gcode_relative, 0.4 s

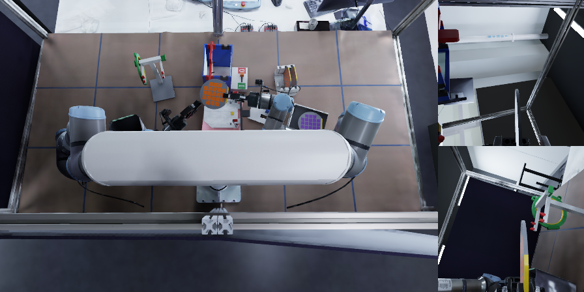R 380 -43 374, 21 97 -10, 27 -15 -95, 5. L 355 96 345, 62 -73 29, -27 15 95, 42. Camera -141 -15 1607, 21 1 -98, -1 -100 -1

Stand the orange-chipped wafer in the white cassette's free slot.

T1 G91 G1 X52.4 Y-15.1 Z-12.0 A-9.0 B-8.1 C-0.7 S0.0
T2 G91 G1 X-0.4 Y0.1 Z0.1 A0.0 B0.0 C0.0 S41.6
